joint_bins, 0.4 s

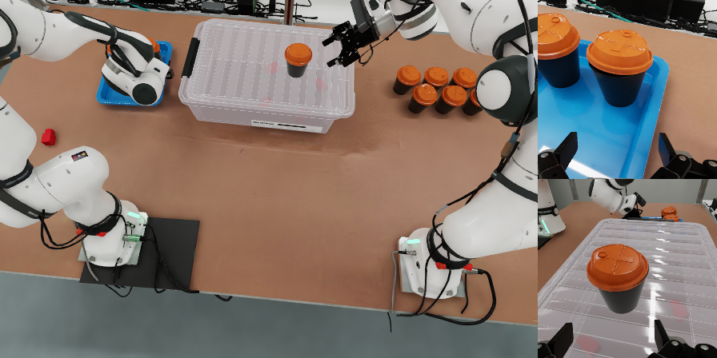R joints 15 27 5 -99 61 116 -116, 579 -129 250, -16 80 -58, 98 20 0, 89. L joints 41 33 -45 -136 138 134 -142, 598 524 57, 73 28 -62, 37 -93 1, 89. Camera -202 -2 1038, 37 2 -93, 9 -100 1

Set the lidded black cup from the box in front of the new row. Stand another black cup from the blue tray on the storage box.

128 128 128 128 128 128 128 254 128 127 128 128 127 129 128 255
